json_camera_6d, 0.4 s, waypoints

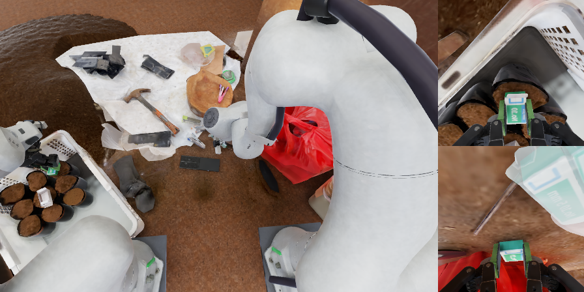R 142 -7 947, 49 24 84, -18 -91 37, 33. L -602 75 762, -4 38 92, 100 -5 6, 28. Camera 883, 5 -39 -92
{"right": {"position": [0.142, -0.007, 0.947], "rotation": [-0.855, 0.328, 0.401, -0.179, -0.913, 0.366], "gripper": 0.033}, "left": {"position": [-0.602, 0.075, 0.762], "rotation": [-0.072, -0.922, 0.380, 0.997, -0.052, 0.064], "gripper": 0.028}}

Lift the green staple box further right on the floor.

{"right": {"position": [0.102, -0.040, 0.888], "rotation": [-0.851, 0.331, 0.408, -0.176, -0.911, 0.374], "gripper": 0.000}, "left": {"position": [-0.603, 0.073, 0.745], "rotation": [-0.074, -0.922, 0.379, 0.996, -0.053, 0.066], "gripper": 0.050}}
